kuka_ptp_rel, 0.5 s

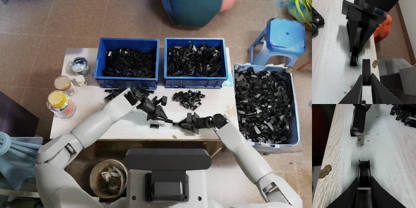R joints -6 -40 34 93 -12 -5 54, 458 -96 16, 9 86 -51, 99 -11 -1, 19. L joints 37 38 -62 -90 30 31 63, 467 -9 89, -31 -75 -58, -92 8 39, 13. Camera 59 13 1268, 38 2 -92, 1 -100 -2

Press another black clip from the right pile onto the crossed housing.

R: PTP_REL {A1 0.40, A2 0.68, A3 -0.75, A4 -0.13, A5 0.74, A6 -0.01, A7 0.49}
R: GRIP(0.0)
L: PTP_REL {A1 -1.27, A2 -3.88, A3 0.27, A4 2.42, A5 -2.17, A6 0.21, A7 -0.86}
L: GRIP(0.0)
